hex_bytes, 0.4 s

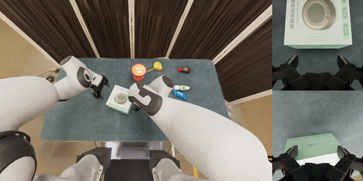R 7 729 182, -43 90 -8, -34 -24 -91, 85. L -209 728 265, 35 92 -14, -36 0 -93, 85. Camera 833, 1 94 35, 100 -1 0

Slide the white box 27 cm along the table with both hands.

8CB744AD78027F78000037377FDAF4800800800003
